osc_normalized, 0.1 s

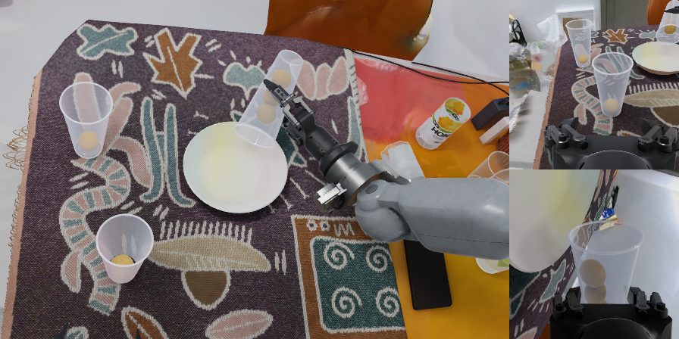R 703 -84 106, 86 49 -16, -5 39 92, 65. L 293 210 122, 80 -12 -58, -16 -99 -2, 89. Camera 153 212 865, 44 -28 -85, -12 -96 25

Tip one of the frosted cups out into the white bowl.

[-0.009, 0.005, 0.012, -0.026, -0.039, -0.004, -0.34, 0.000, 0.000, 0.000, 0.000, 0.000, 0.000, -1.00]
